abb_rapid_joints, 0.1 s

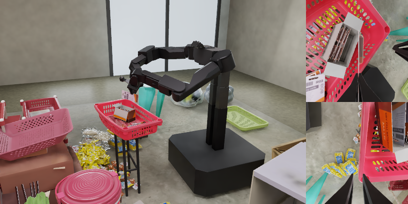R joints -83 39 94 -77 -57 59 62, 492 -215 153, 11 -2 -99, 97 21 11, 15. L joints 64 -5 -58 67 72 15 -79, 548 -71 199, 7 -48 -87, -58 -73 36, 2. Camera 1013 1695 797, -31 -89 -34, -94 33 0
T_ROB_R: MoveAbsJ [-82.7,38.8,94.2,-77.3,-56.9,58.7,61.8], vmax, fine, tool0;
T_ROB_R: g_MoveTo 15.4;
T_ROB_L: MoveAbsJ [64.4,-5.4,-57.6,67.0,72.5,14.5,-78.8], vmax, fine, tool0;
T_ROB_L: g_MoveTo 1.7;

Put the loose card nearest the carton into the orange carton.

T_ROB_R: g_MoveTo 16.1;
T_ROB_L: MoveAbsJ [70.3,-1.4,-63.6,58.1,73.2,5.7,-79.5], vmax, fine, tool0;
T_ROB_L: g_MoveTo 0.0;
